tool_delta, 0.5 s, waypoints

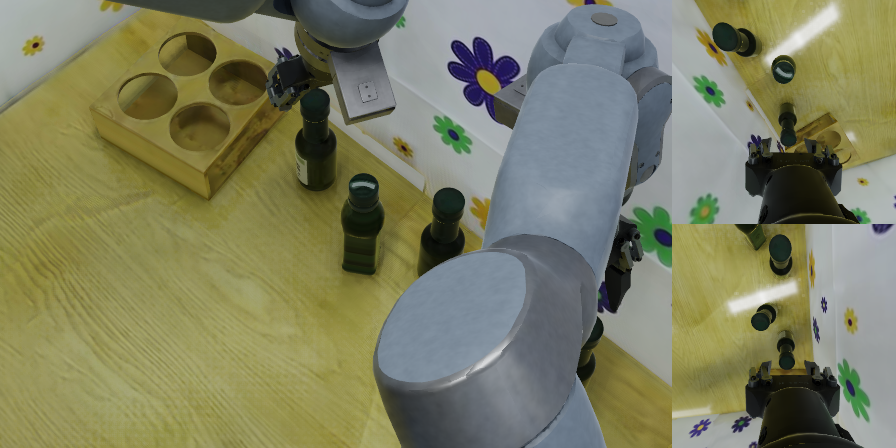R 233 917 465, 15 97 -21, 80 0 60, 63. L -21 917 729, -11 93 36, -95 1 -31, 64. Camera 1065, 0 85 53, 100 0 0

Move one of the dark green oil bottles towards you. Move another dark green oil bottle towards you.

R505498518501500500499 L507502517500499502498
